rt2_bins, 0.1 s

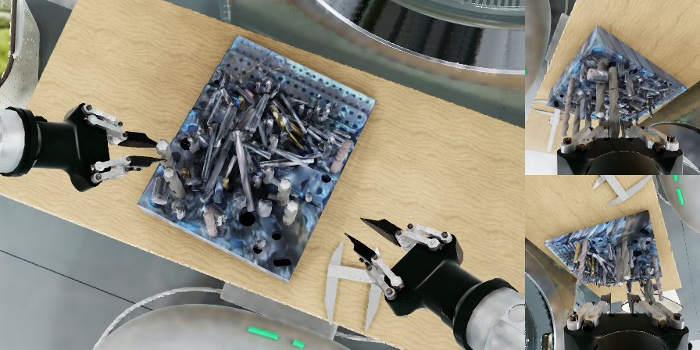R 329 -33 491, 31 64 -70, -90 44 1, 23. L 343 217 443, 34 -58 -74, 86 51 0, 16. Camera 202 34 1221, 20 7 -98, 34 -94 0

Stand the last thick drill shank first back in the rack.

0 128 128 128 128 128 128 192 128 128 126 128 128 128 255
